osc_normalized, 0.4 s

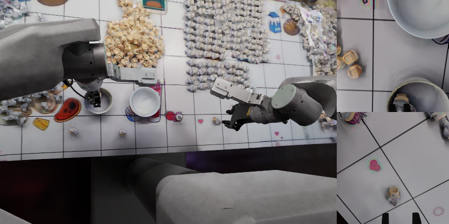R 215 -189 71, 2 3 -100, 87 -50 1, 30. L 297 211 39, 2 -10 -100, -100 -7 -1, 10. Camera 146 212 699, 13 -30 -94, -5 -95 30

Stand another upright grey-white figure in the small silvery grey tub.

[-0.029, -0.057, 0.063, 0.103, 0.006, -0.001, 0.14, -0.007, 0.000, 0.083, 0.001, 0.001, 0.000, 0.64]
